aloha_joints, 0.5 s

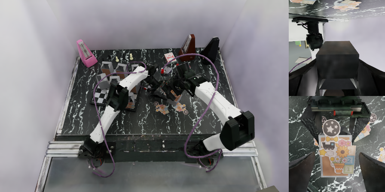R joints 25 83 69 -42 -15 -23, 304 -131 168, 38 46 -80, 79 -61 3, 82. L joints -36 152 139 -78 54 -87, 314 -116 105, -49 -65 -58, 79 -61 2, 62. Camera -157 -3 956, 48 3 -88, 0 -100 -3
[-0.623, 2.649, 2.426, -1.370, 0.947, -1.516, 0.70, 0.437, 1.450, 1.213, -0.735, -0.269, -0.402, 0.93]

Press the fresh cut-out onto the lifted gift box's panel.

[-0.624, 2.653, 2.431, -1.369, 0.930, -1.513, 0.65, 0.353, 1.460, 1.275, -0.737, -0.272, -0.402, 0.93]
